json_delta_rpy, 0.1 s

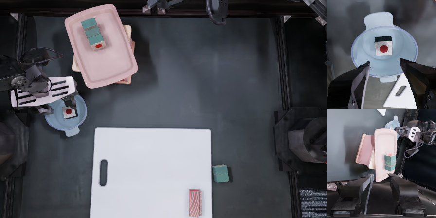R 316 -9 237, -27 68 -68, -23 64 73, 24. L 96 260 76, -13 -4 -99, 25 -97 0, 49. Camera 2 -2 728, 14 -4 -99, -1 -100 4

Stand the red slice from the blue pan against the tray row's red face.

{"right": {"grip": 0.42}, "left": {"position": {"x": -0.1, "y": 0.0, "z": -10.1}, "grip": 0.80}}
